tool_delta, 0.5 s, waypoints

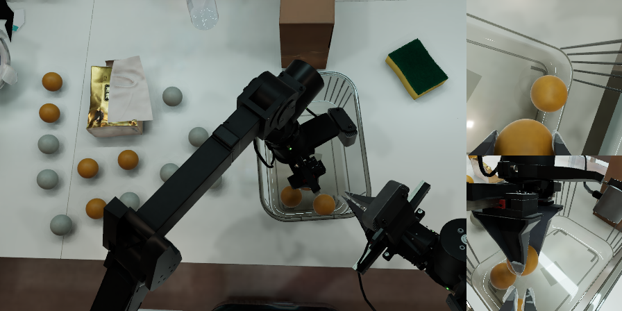R 126 710 114, -69 37 62, 66 -2 75, 6. L 66 763 165, 37 87 -32, 31 -44 -84, 33. Camera 845, -8 96 26, 100 8 0

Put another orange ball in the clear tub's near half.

R479499500500492504500 L503488537491501519489
